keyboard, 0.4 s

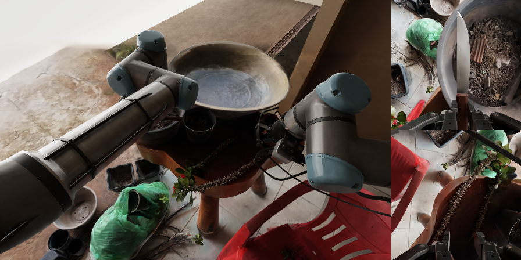R 215 524 366, -12 94 30, -85 -26 46, 39. L -122 593 553, -2 100 4, 7 -4 100, 17. Camera 788, 0 77 63, 100 0 0

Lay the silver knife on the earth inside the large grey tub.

R> a49 f56 w50 k4 e6 j5 x1 L> a2 f58 w57 i1 l1 x17
